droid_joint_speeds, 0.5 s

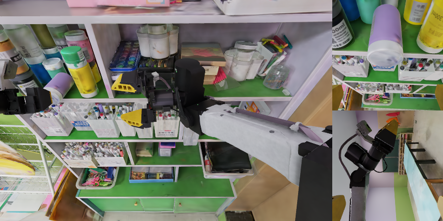R joints 28 111 85 24 -68 88, 370 126 362, -9 100 -1, -2 -1 -100, 94. L joints 31 87 83 -33 25 15, 410 405 346, 84 1 -55, 4 -100 3, 93. Camera 72 8 617, 73 0 -69, 0 -100 -1

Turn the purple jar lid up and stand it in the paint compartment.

[0.00, 0.00, 0.00, 0.00, 0.00, 0.00, 0.00, -0.02, 0.05, 0.01, 0.03, -0.01, 0.00, 0.00]
